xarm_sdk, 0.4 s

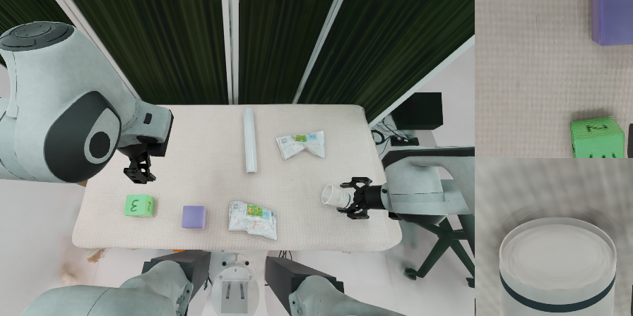R 337 -344 40, 12 47 -88, -97 23 -1, 85. L 324 254 298, -4 -1 -100, -100 -4 4, 85. Camera 160 30 766, 38 3 -92, 9 -100 1
right.set_servo_cartesian([337.2, -344.4, 40.1, -179.5, 28.9, -103.1])
right.set_gripper_position(849)
left.set_servo_cartesian([324.0, 253.6, 298.0, 177.6, -0.4, -87.8])
left.set_gripper_position(849)

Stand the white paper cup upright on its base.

right.set_servo_cartesian([335.6, -334.7, 49.5, -180.2, 2.3, -103.3])
right.set_gripper_position(845)
